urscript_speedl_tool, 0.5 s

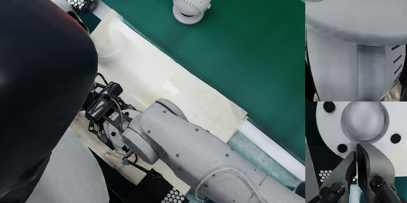R -40 936 215, -19 97 16, 66 1 75, 0. L -68 1027 249, 74 19 -64, -63 -12 -77, 91. Camera 1098, 0 95 31, 100 0 0

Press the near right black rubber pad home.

speedl(in_tool([-0.009, -0.024, -0.004, 0.00, 0.00, 0.00]), a=5) # right
rq_move(255) # right
speedl(in_tool([0.000, 0.000, 0.000, 0.00, 0.00, 0.00]), a=5) # left
rq_move(86) # left
